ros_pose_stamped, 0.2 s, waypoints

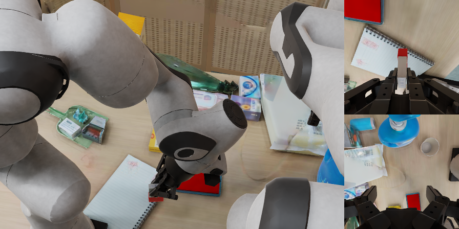R 327 -254 309, -3 0 -100, -100 0 3, 85. L 148 61 101, -16 47 -87, -95 -33 0, 14. Camera -328 -112 1041, 59 16 -79, 27 -96 0
right_pose: {position: {x: 0.3267, y: -0.2544, z: 0.3094}, orientation: {x: 0.707, y: -0.707, z: -0.010, w: 0.009}}
right_gripper: {position: 0.0849}
left_pose: {position: {x: 0.1479, y: 0.0608, z: 0.1014}, orientation: {x: -0.787, y: 0.561, z: 0.211, w: 0.149}}
left_gripper: {position: 0.0143}

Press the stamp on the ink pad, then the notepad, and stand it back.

left_pose: {position: {x: 0.1273, y: 0.0782, z: 0.0992}, orientation: {x: -0.810, y: 0.526, z: 0.218, w: 0.139}}
left_gripper: {position: 0.0000}
